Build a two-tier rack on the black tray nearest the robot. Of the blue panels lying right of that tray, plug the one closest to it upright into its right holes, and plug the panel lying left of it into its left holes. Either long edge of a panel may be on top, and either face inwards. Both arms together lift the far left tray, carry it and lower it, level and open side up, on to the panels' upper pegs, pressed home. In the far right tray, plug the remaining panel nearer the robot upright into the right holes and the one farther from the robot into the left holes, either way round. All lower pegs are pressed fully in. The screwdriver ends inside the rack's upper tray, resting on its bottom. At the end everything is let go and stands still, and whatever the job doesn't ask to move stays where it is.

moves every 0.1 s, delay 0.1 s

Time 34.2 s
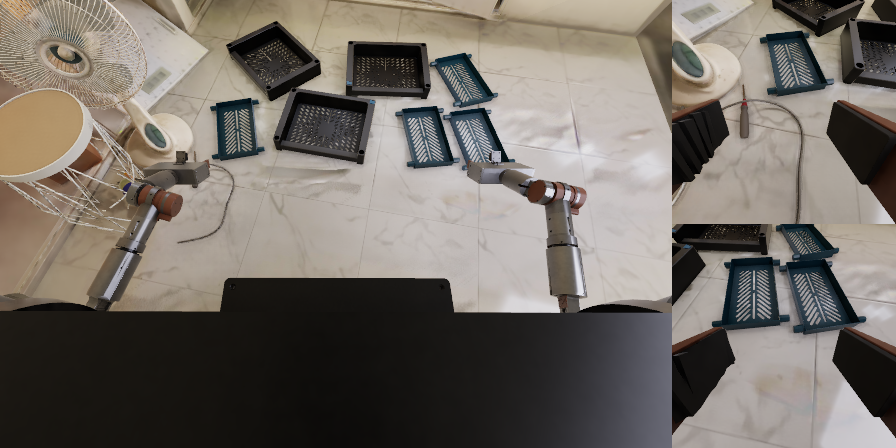C567 R616687383502569573600499499072e618641253 L382686382498567574600501501072e379640250 E500568

B518491509
B518491509
B518492509
B518492509
B518492509
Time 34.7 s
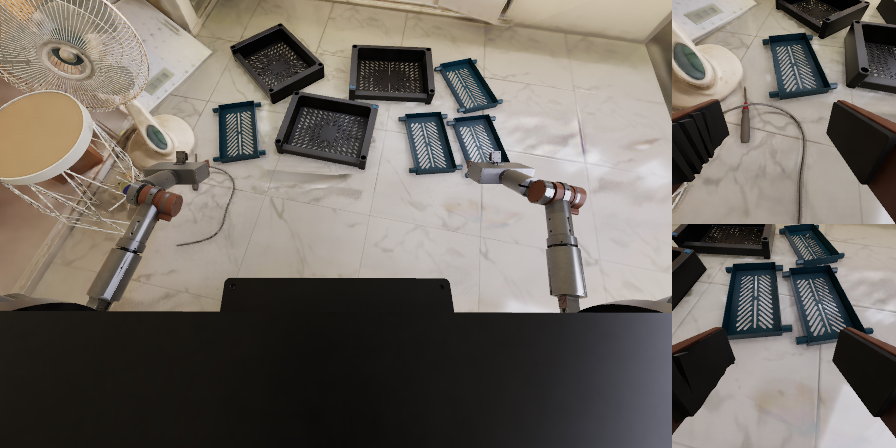C569 R614688374502569573600499498072e614642243 L379687374499567574600501501072e376641242 E500568

B518492509
B518492509
B518492509
B517491509
B517491509
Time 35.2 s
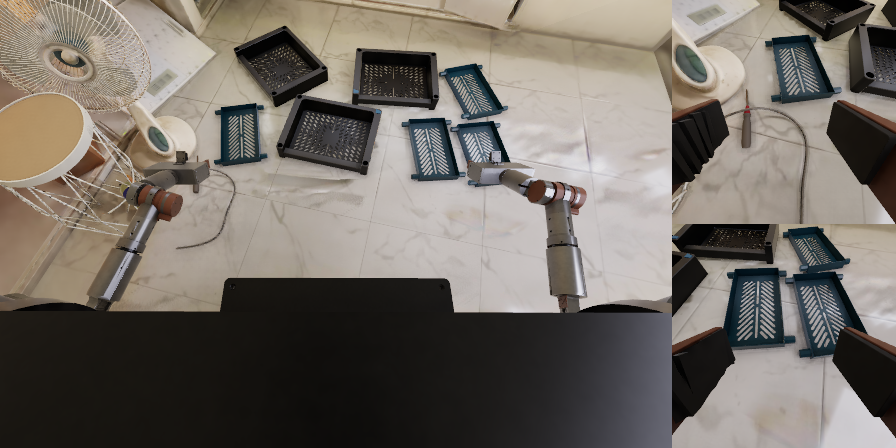C568 R622685381502569573600499499072e624639250 L388684379498567574600501502072e385638247 E500568

B517491509
B518492509
B518492509
B518492509
B518492509
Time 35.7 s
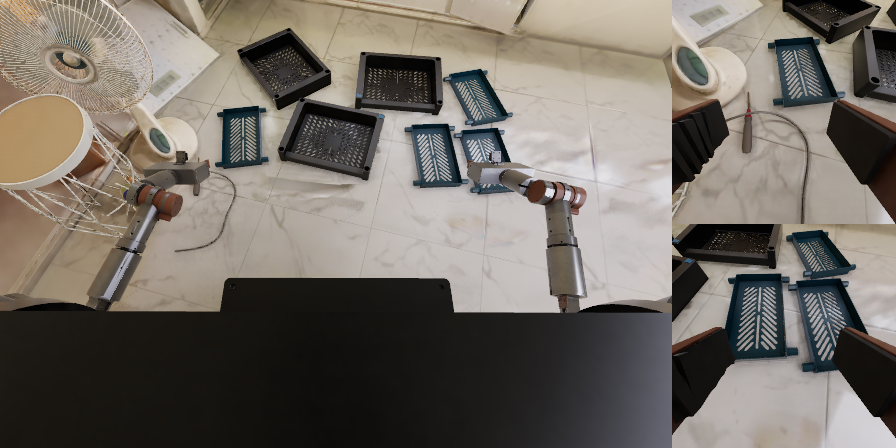C568 R619688378503569573600499498072e619641247 L385686379499567575600501500072e381641247 E500568

B518492509
B518491509
B518491509
B518491509
B518492509
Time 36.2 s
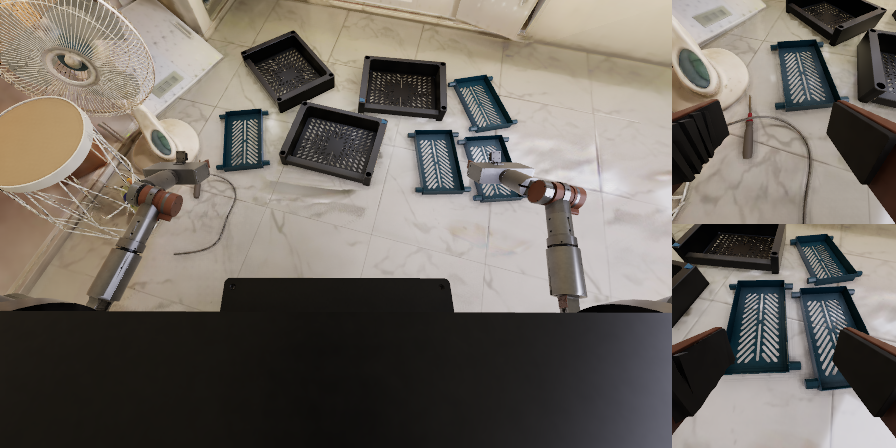C568 R619686383502569573600499498072e619640252 L384685383499567574600501501072e381639251 E500568

B518492509
B518492509
B518492509
B518491509
B518491509
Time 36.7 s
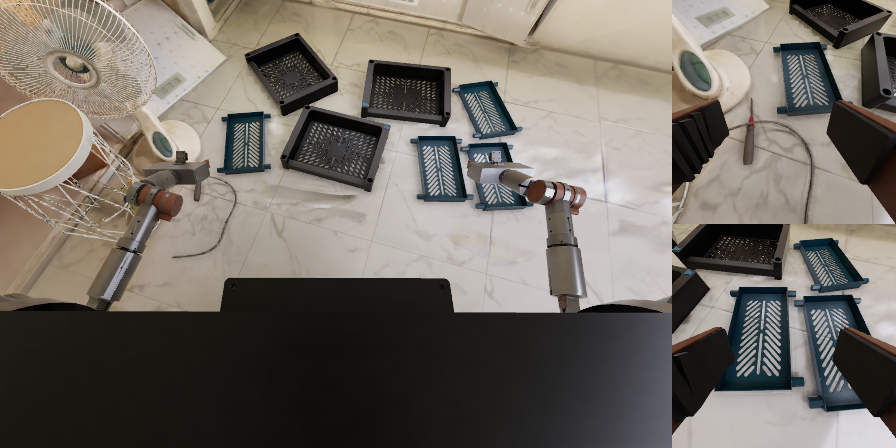C568 R618689377502569573600499498072e618642246 L383687378499567575600501500072e380642246 E500568

B518491509
B517492508
B517492509
B517492509
B518492509
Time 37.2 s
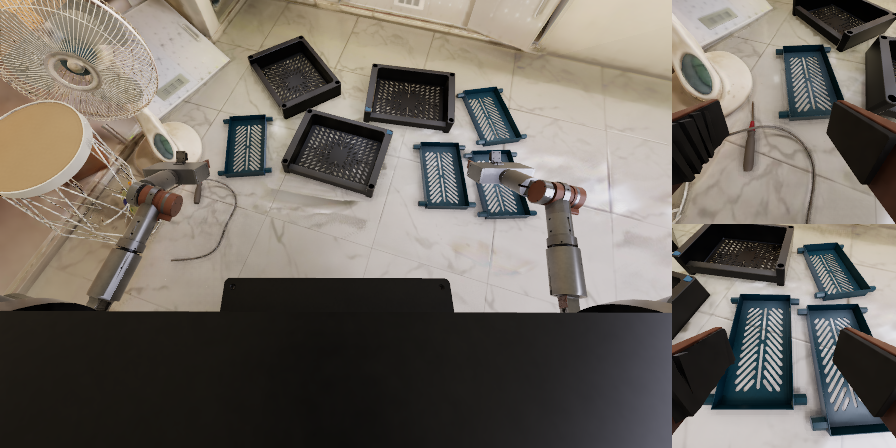C568 R616689378502569573600499498072e617642247 L382688378499567575600501501072e378642246 E500568

B518491509
B518491509
B518491509
B518492509
B518492509
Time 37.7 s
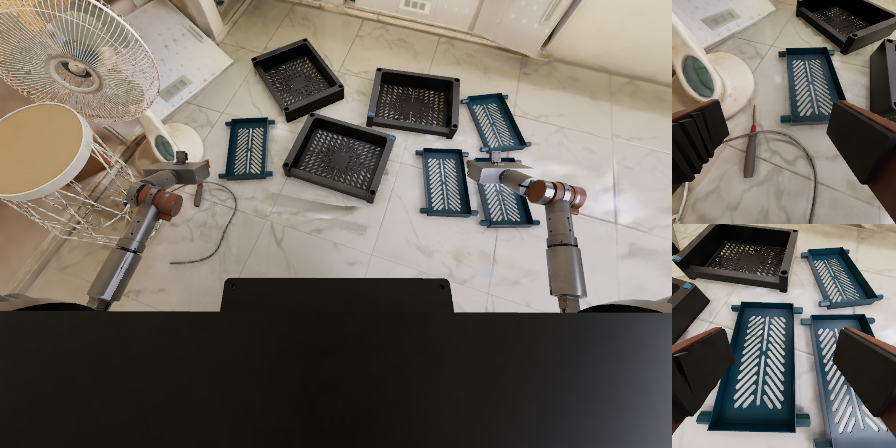C568 R618687384502569573600499498072e619640253 L384685384499567575600501501072e380640252 E500568

B518492509
B518491509
B518491509
B518491509
B518492509
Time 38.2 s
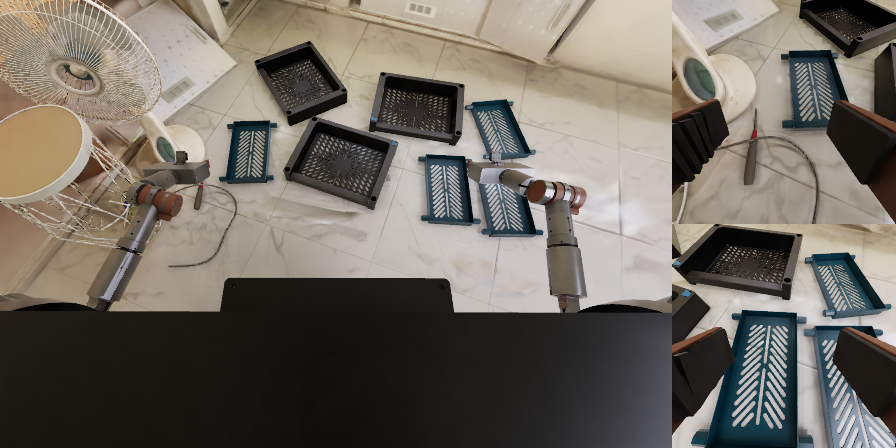C568 R618690381502569573600499499072e619643250 L383688380498567574600501501072e380643247 E500568

B517492509
B517492509
B517491509
B518491509
B518491509
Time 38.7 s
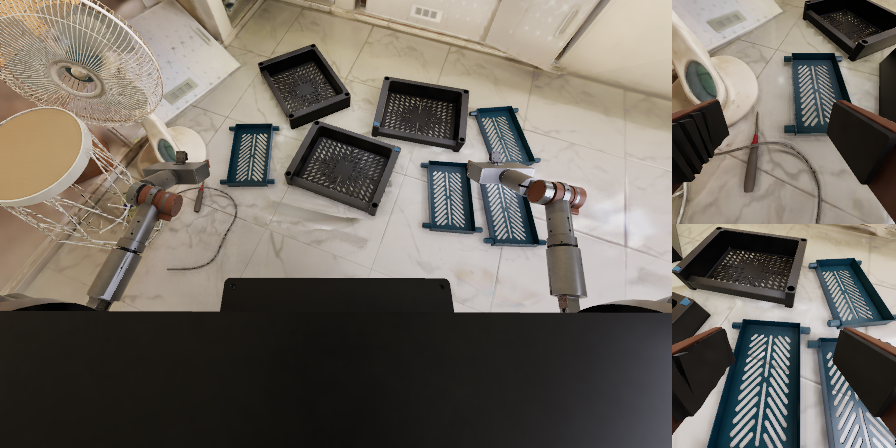C568 R615692376502569573600499499072e616646245 L381691375498567574600501501072e378645243 E500568

B518492509
B518492509
B518492509
B518491509
B518491509
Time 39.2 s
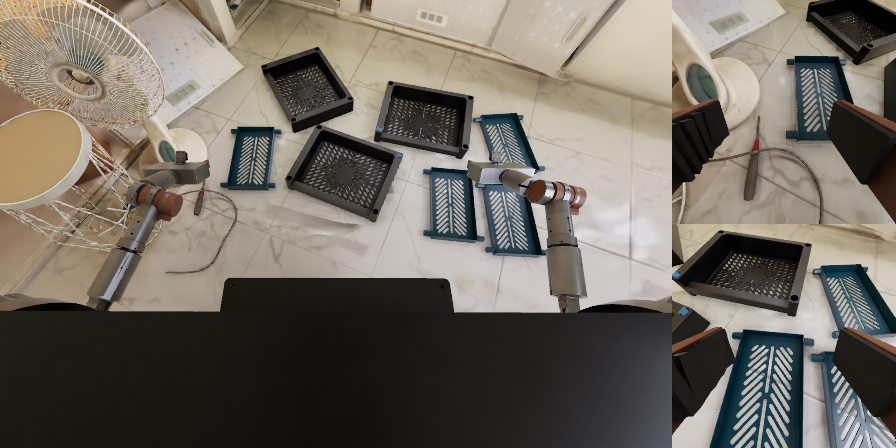C568 R618687380502569573600499498072e619641249 L384686380499567575600501501072e380640248 E500568

B518491509
B517492509
B517492509
B517492509
B518491509
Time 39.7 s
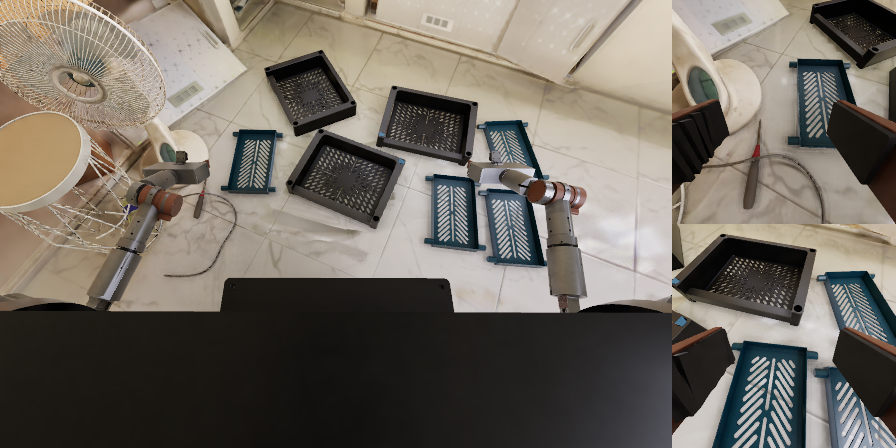C568 R618686380502569573600499499072e620640249 L384685378498567574600501501072e381639246 E500568

B518491509
B518491509
B518491509
B518492509
B518492509
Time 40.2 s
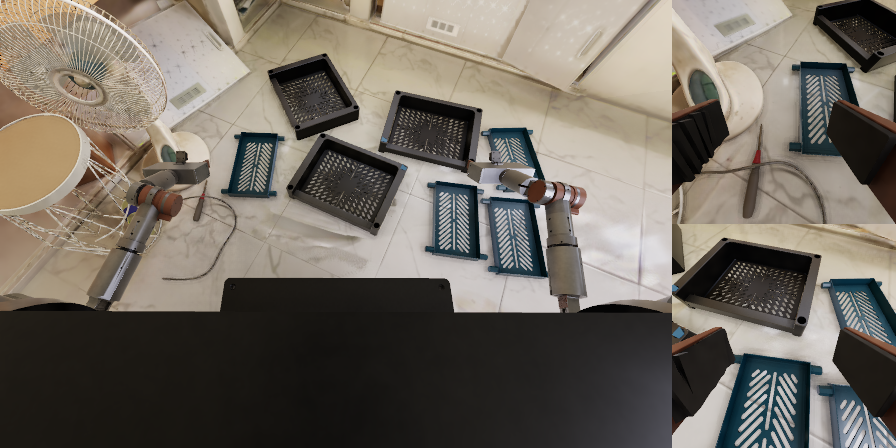C567 R626688382502569573600499498072e626642251 L392687382499567575600501501072e388641250 E500568

B518492509
B517491508
B517491509
B517491509
B517491509
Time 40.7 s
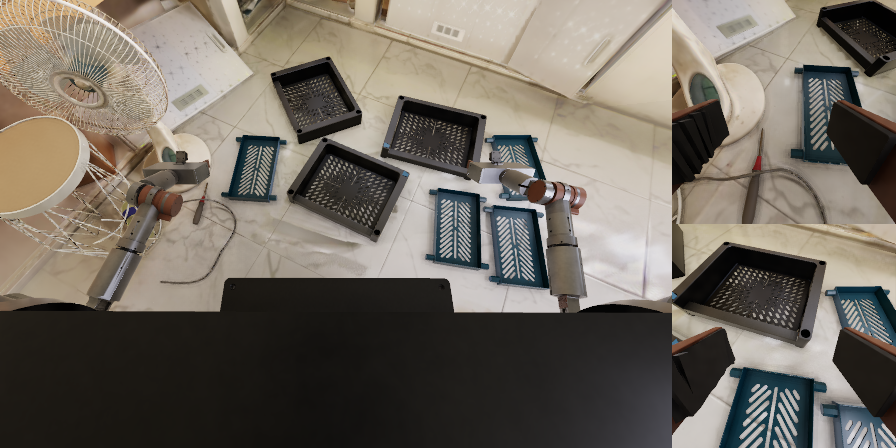C568 R616686382502569573600499499072e617640251 L381685380498567574600501501072e379639248 E500568

B518492509
B518492509
B518492509
B518491509
B518491509
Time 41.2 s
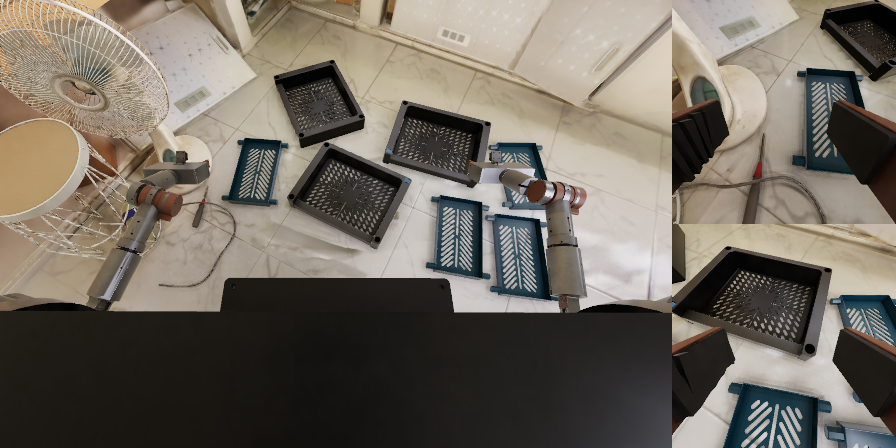C569 R617688378503569573600499498072e617642247 L383687379499567575600501500072e379641247 E500568

B518491509
B518491509
B517492509
B517492509
B517492509
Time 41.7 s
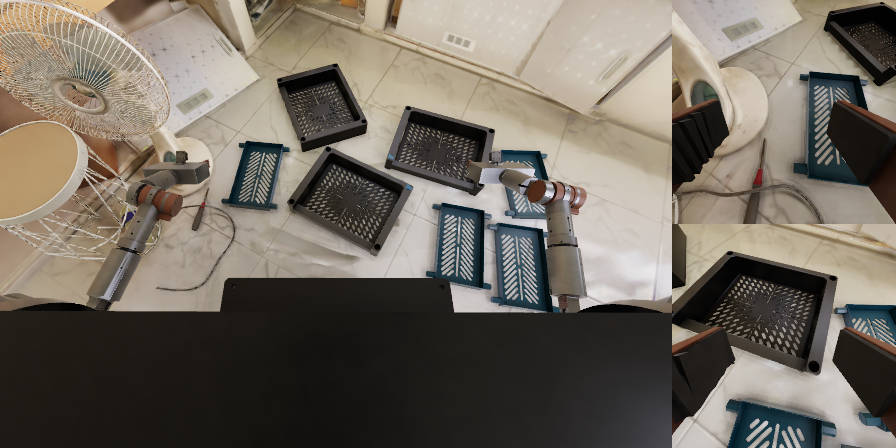C568 R619688383502569573600499498072e620641252 L385687383498567575600501501072e382641251 E500568

B517491509
B518491509
B518491509
B518491509
B518491509
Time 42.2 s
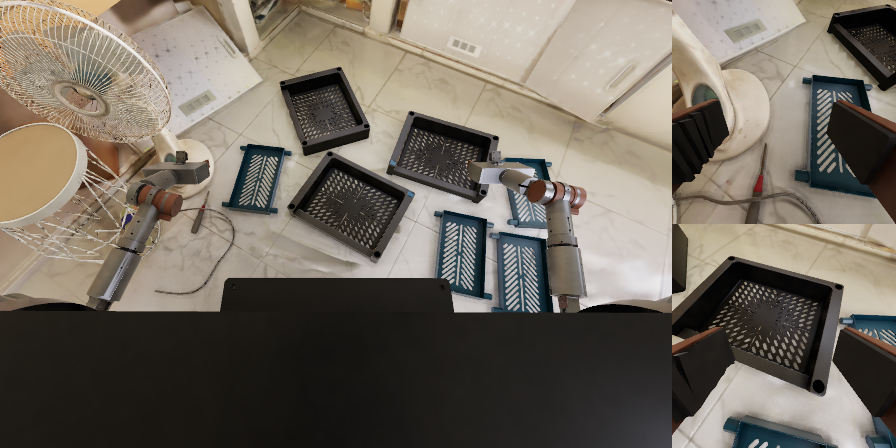C568 R620688383502569573600499499072e621642252 L386687381498567574600501501072e383641249 E500568

B517491509
B517492509
B517492509
B518492509
B518492509
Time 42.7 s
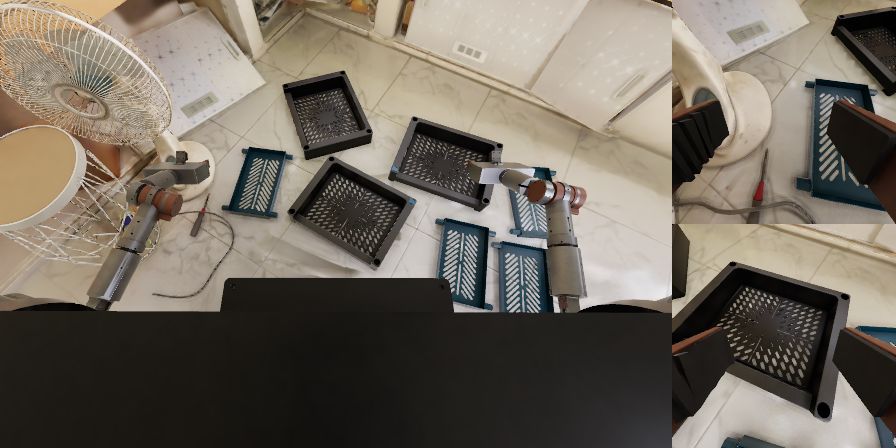C569 R620690378502569573600499499072e622644247 L386689376498567574600501501072e384643244 E500568

B518491509
B518491509
B517491509
B517491509
B517491509
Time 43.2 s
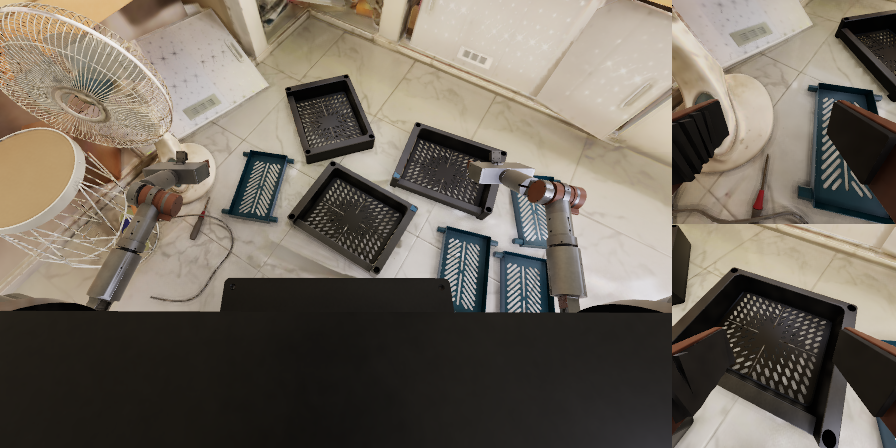C568 R617693381502569573600499499072e618647250 L383692381498567575600501501072e380646249 E500568

B517491509
B518492509
B518492509
B518492509
B518492509
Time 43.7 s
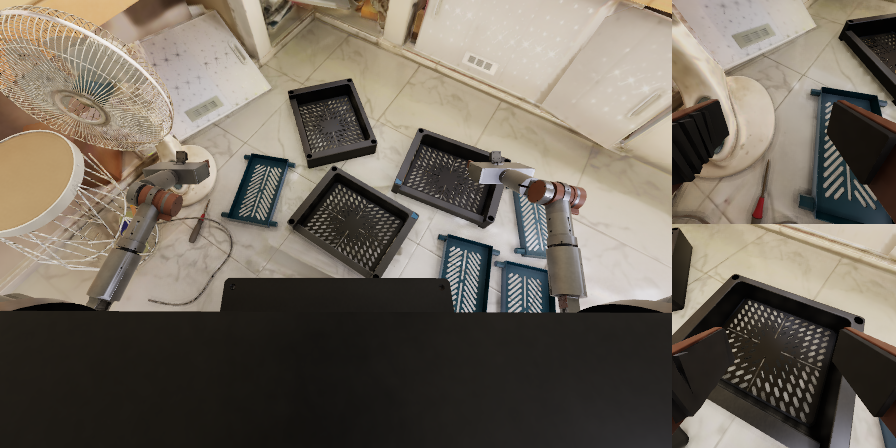C568 R617689381502569573600499499072e619642250 L383687379498567574600501501072e381642247 E500568

B518492509
B518492509
B518492509
B513494506
B508496504
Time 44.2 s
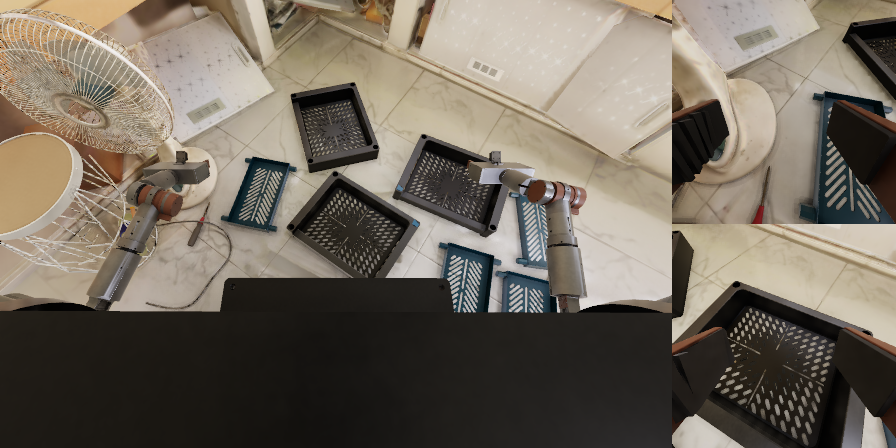C569 R623687379502569573600499499072e624641247 L389686377498567574600501501072e386640245 E500568

hold
hold
hold
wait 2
R502503497499498499500e504500498
R507508490497493495500e518498495
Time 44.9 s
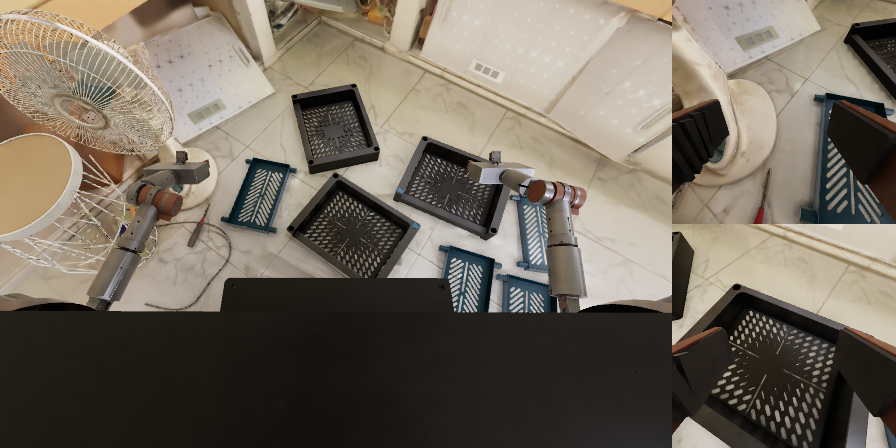C569 R617692376501569573600498499072e622645244 L383691376499567575600501501072e379645244 E500568

R514515480494487490500e536494490
R521521468491481486500e551488487
R527525457488475483500e563481484
R531527447485471482500e570472485
R535527438483468482500e573463488
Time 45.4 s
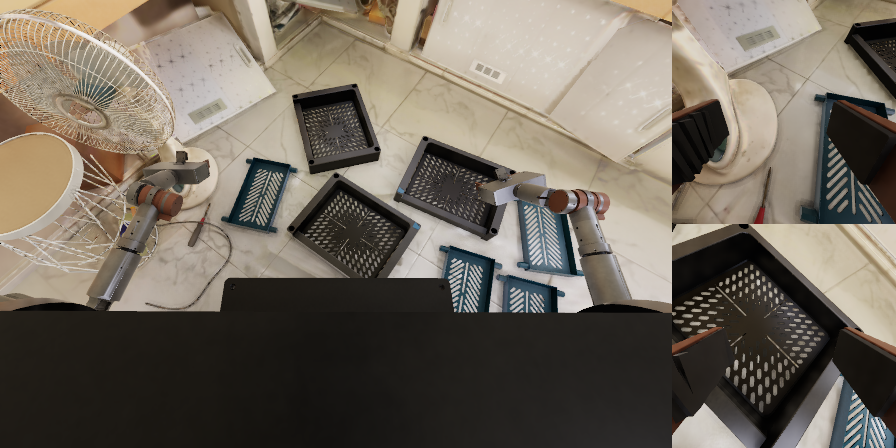C569 R628703358495581558589477539072e645636240 L383691376499567575600501501072e379645244 E500568

R538525430481466482500e573454492
R541521425480465483500e568447497
R542515425479466485500e560444504
R541508428479469488500e550445510
R538502435480473490500e540449513
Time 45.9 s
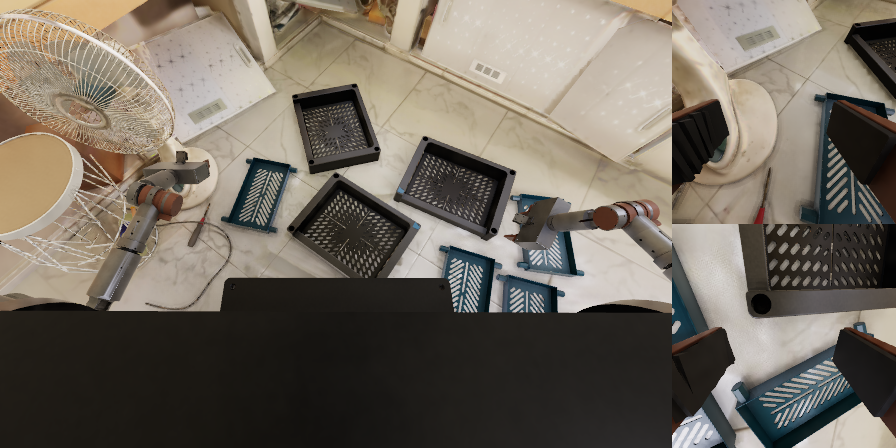C569 R647712321494598521540483590072e677613239 L383691376499567575600501501072e379645244 E500568

R533498445482477492500e530456514
R525496459487483495500e520467512
R515497476493491498500e511480507
R506499490497497499500e504492503
R502500498
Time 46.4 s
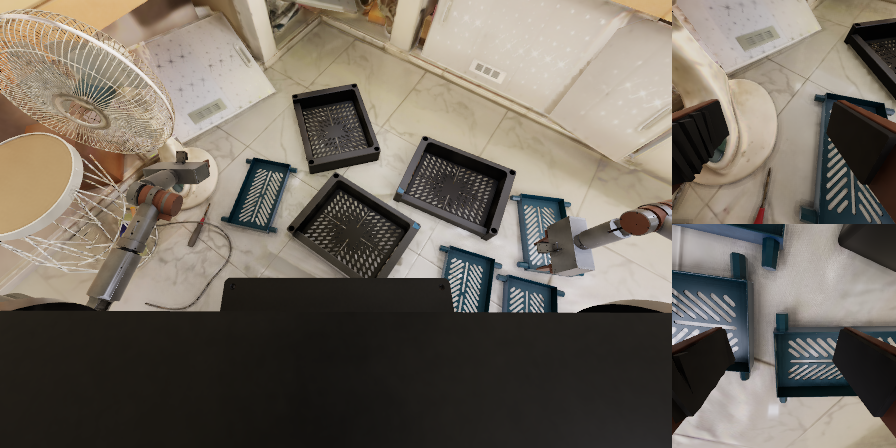C569 R658711302499600500515500599072e688597243 L383691376499567575600501501072e379645244 E500568

hold
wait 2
R499508500500500500494
R498515500500500500494
R495528501500500500482
R494538501500500500483
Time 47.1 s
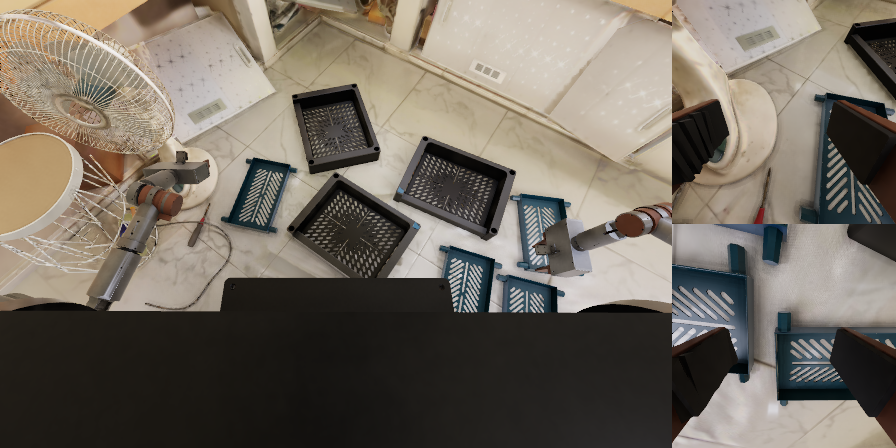C569 R658717302501600500514500599058e685602243 L383691376499567575600501501072e379645244 E500568

R493536501500500501487
R496530501500500501492
R499523501500501500495
R500518501
R501515500
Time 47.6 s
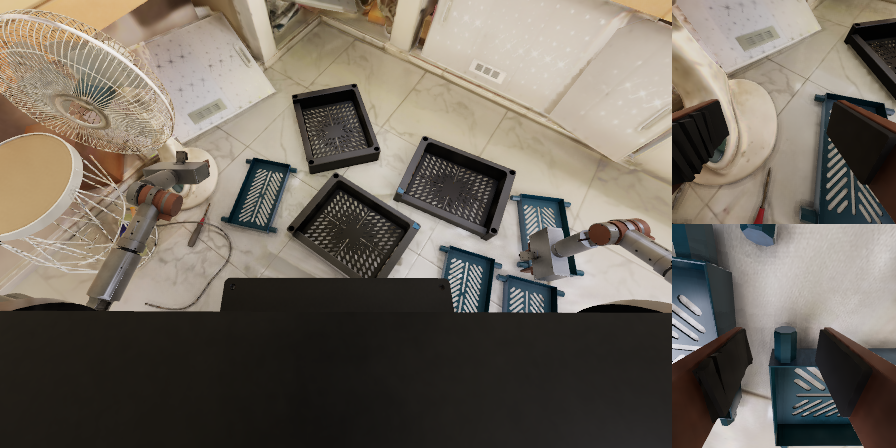C569 R657732302500600500515500599046e677613242 L383691376499567575600501501072e379645244 E500568

R501515500
R502511500
R503506500
R503504500
R501503499
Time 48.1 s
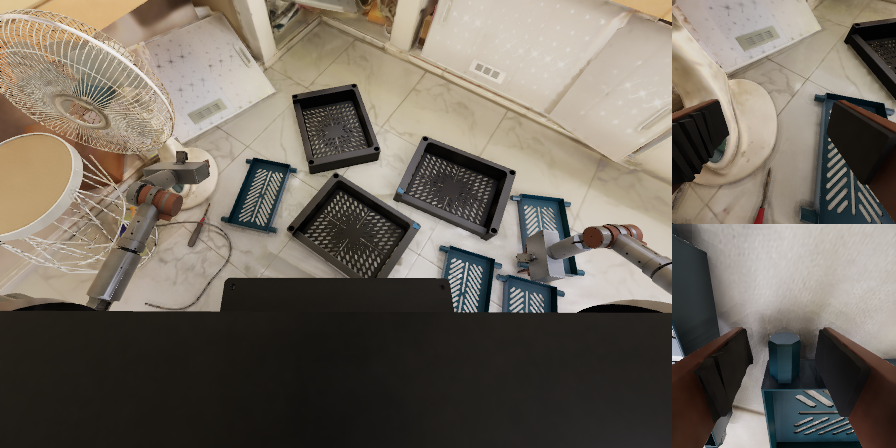C569 R659736302500600500515500599046e674616242 L383691376499567575600501501072e379645244 E500568

hold
hold
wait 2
R500501500500500500460
R500501500500499500460
R500500500500499500475
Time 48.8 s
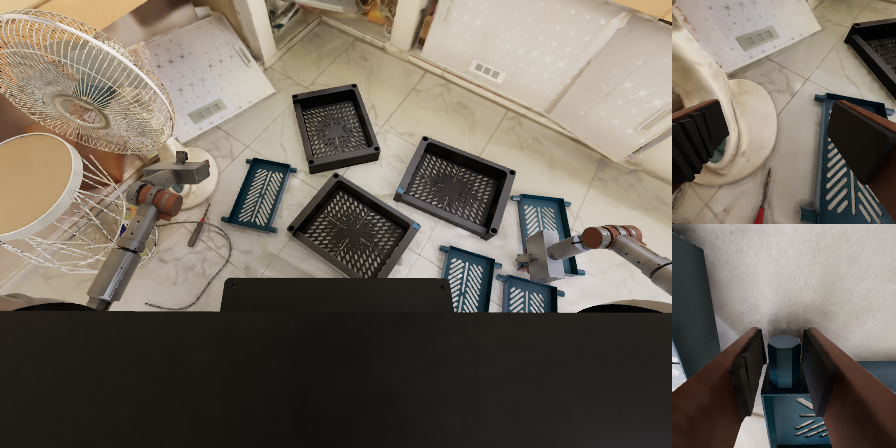C569 R658737302500600500514500599020e674616242 L383691376499567575600501501072e379645244 E500568

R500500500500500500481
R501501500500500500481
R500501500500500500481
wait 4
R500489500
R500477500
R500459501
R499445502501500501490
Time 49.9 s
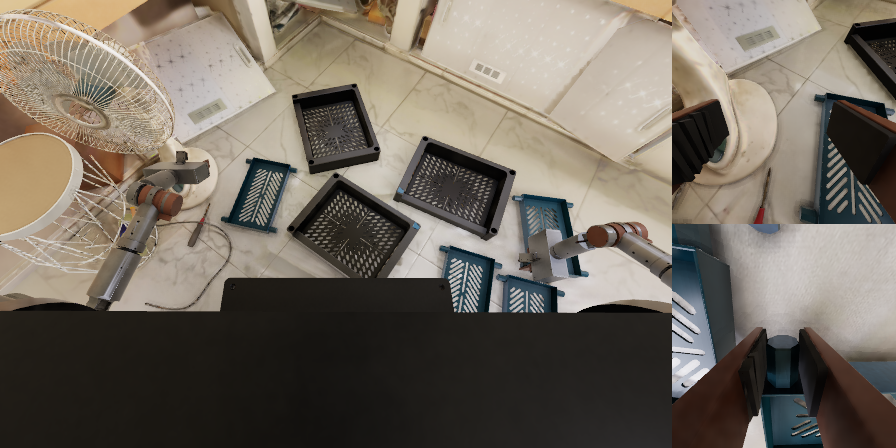C569 R657727301499600499515501599020e679610242 L383691376499567575600501501072e379645244 E500568

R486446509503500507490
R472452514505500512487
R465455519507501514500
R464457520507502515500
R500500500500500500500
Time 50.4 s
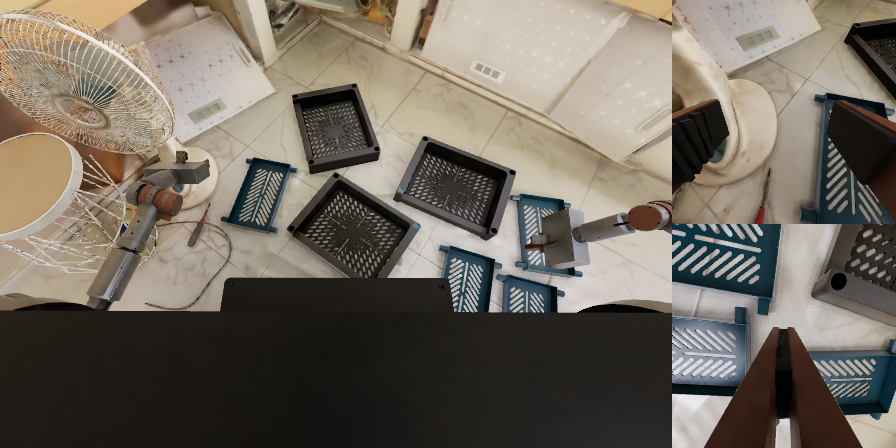C569 R642701310478597510519494598000e689594243 L383691376499567575600501501072e379645244 E500568

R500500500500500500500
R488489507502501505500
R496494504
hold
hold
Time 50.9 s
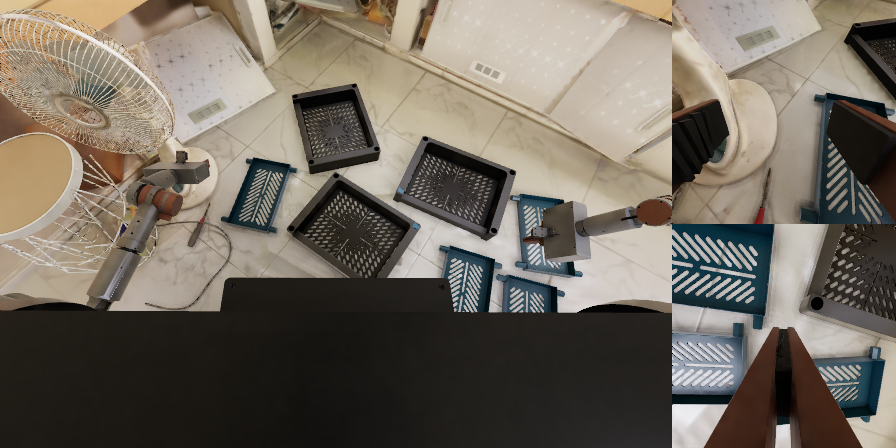C569 R642700312478597511519493598000e691592244 L383691376499567575600501501072e379645244 E500568

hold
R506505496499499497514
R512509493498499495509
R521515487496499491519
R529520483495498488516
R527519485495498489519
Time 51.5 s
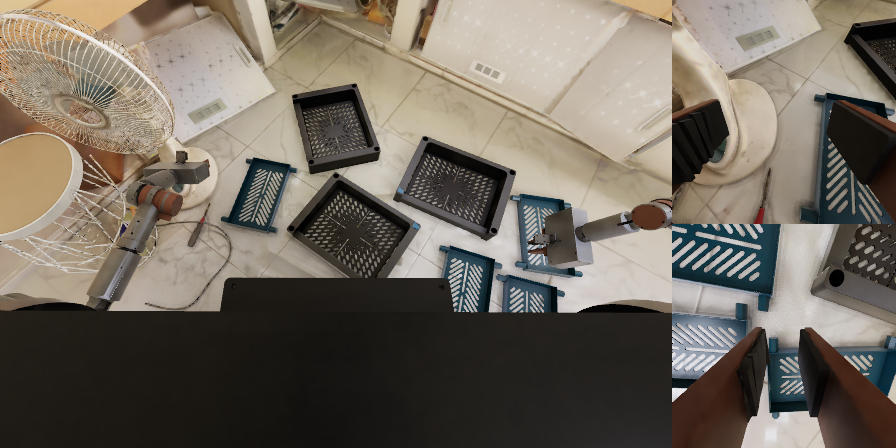C569 R651706306490599505515497599027e690592244 L383691376499567575600501501072e379645244 E500568

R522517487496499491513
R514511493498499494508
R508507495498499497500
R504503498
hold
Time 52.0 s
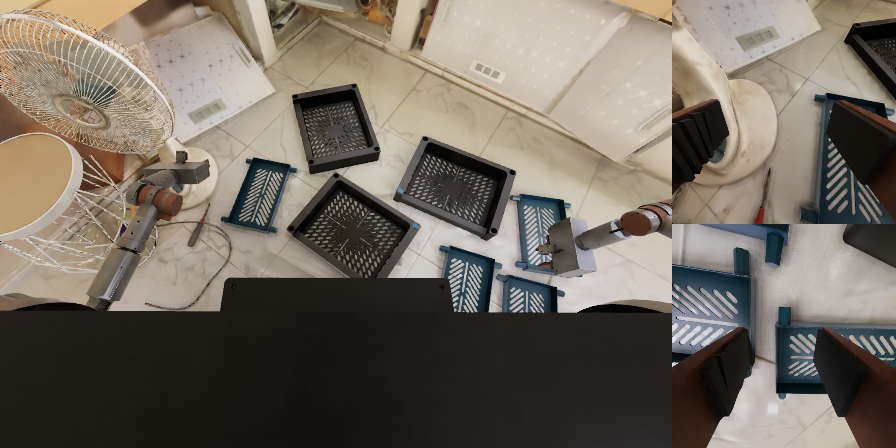C569 R658711301500600500514500599044e689595245 L383691376499567575600501501072e379645244 E500568

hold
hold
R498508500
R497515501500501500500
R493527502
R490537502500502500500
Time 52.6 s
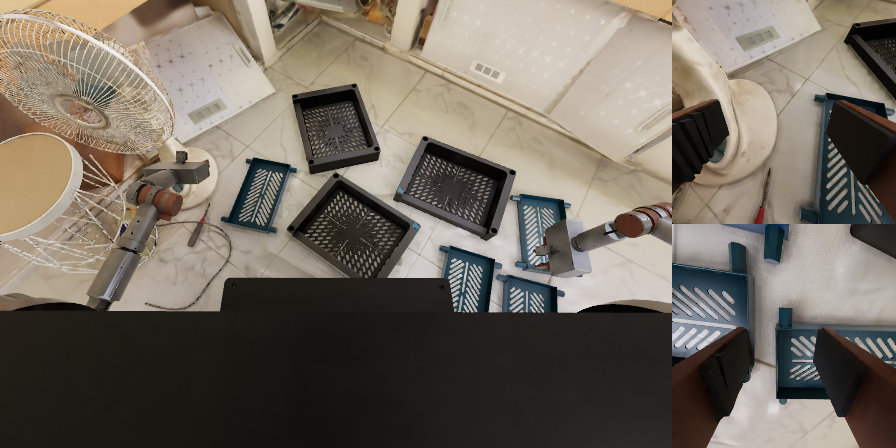C569 R658717301501600500514500599044e685601244 L383691376499567575600501501072e379645244 E500568

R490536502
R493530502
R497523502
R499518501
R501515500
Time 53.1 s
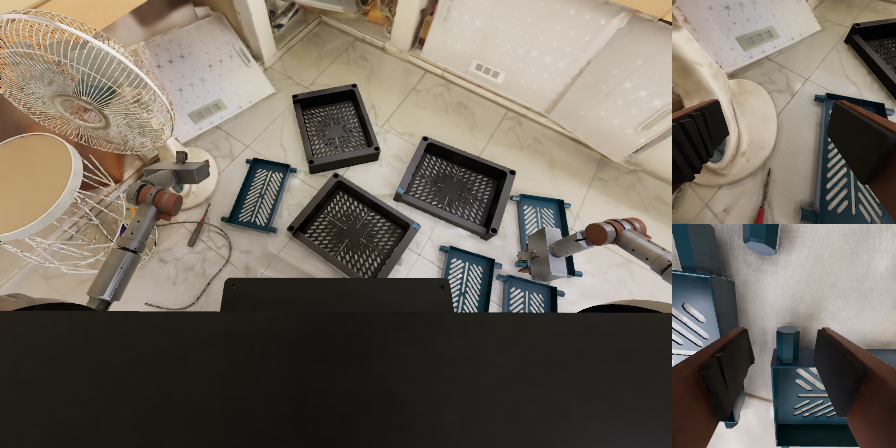C569 R656732302500600499516501599044e677613243 L383691376499567575600501501072e379645244 E500568

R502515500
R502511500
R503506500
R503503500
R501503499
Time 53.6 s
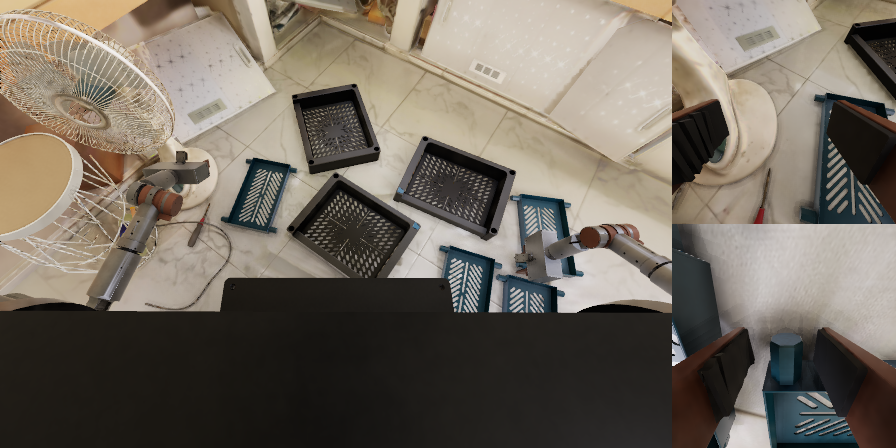C569 R657737302501600499516501599044e674616243 L383691376499567575600501501072e379645244 E500568

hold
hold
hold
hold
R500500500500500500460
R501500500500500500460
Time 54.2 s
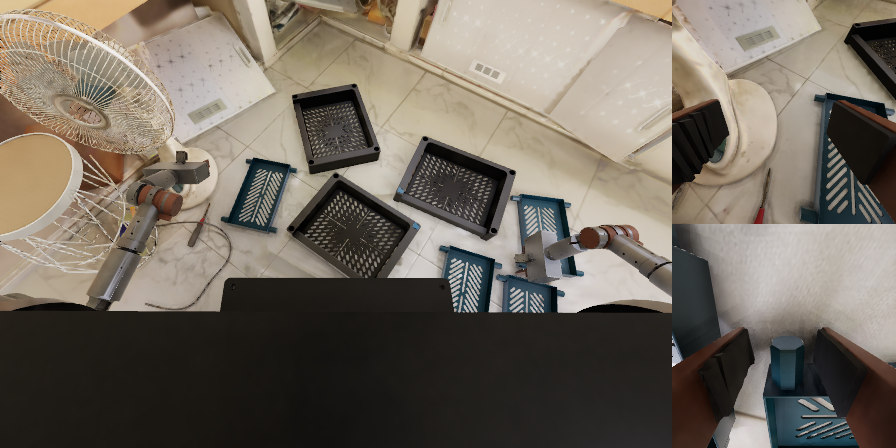C569 R657737301500600499516501599024e674616243 L383691376499567575600501501072e379645244 E500568

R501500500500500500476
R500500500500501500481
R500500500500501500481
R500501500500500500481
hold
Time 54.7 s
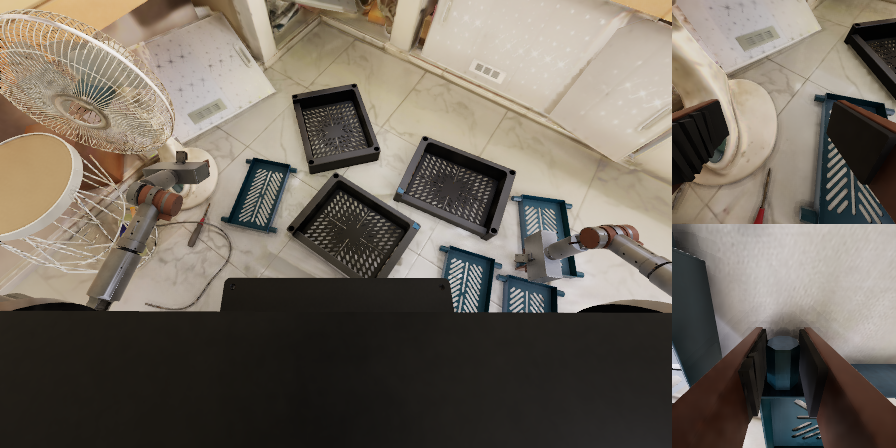C569 R657737302500600500516500599020e674616243 L383691376499567575600501501072e379645244 E500568

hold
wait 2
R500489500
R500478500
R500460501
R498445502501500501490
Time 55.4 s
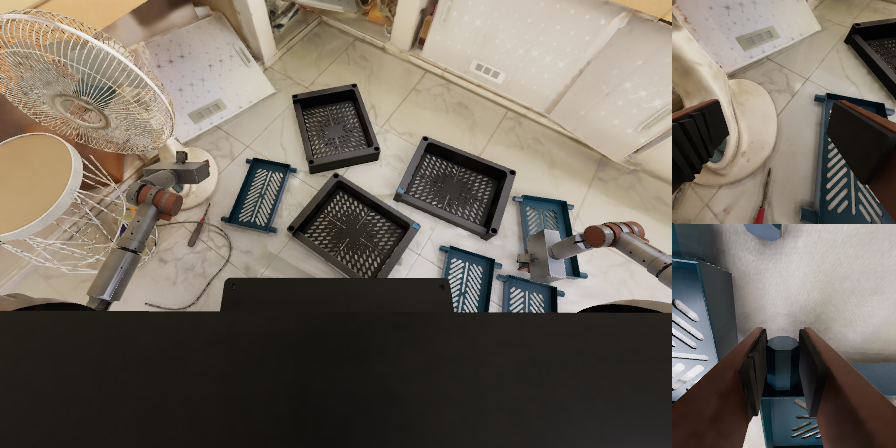C569 R656728301500600499517501599020e679610243 L383691376499567575600501501072e379645244 E500568

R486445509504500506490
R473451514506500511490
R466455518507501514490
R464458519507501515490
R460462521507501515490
